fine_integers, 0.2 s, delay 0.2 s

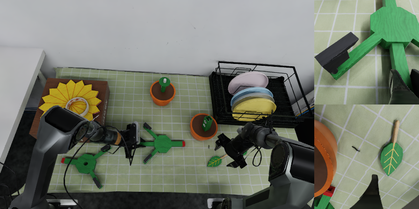R 208 -340 85, -6 11 -99, -87 -50 -1, 67. L 274 -8 21, 3 -75 -66, -100 -2 -3, 16. Camera 5 -2 893, 47 -7 -88, -1 -100 8
20774,-34044,8466,-26537,15396,1669,6661,27417,-832,2091,17319,-17276,8153,1581

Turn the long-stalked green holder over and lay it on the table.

20781,-34046,8468,-26538,15394,1667,6565,26754,-998,2005,17202,-16919,8027,100
